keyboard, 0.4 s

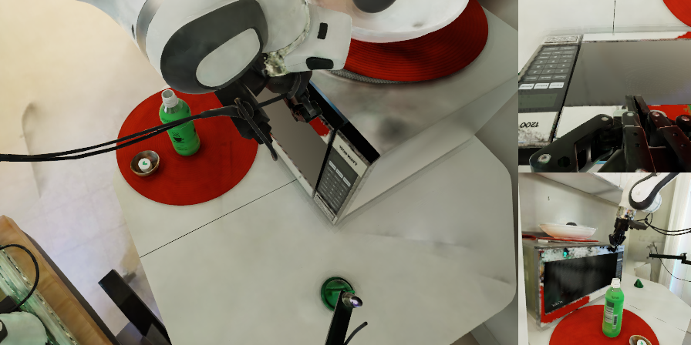R 62 464 354, 23 96 14, -50 0 87, 0. Camera 737, -1 89 46, 100 1 0

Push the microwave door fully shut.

> a3 s2 x1
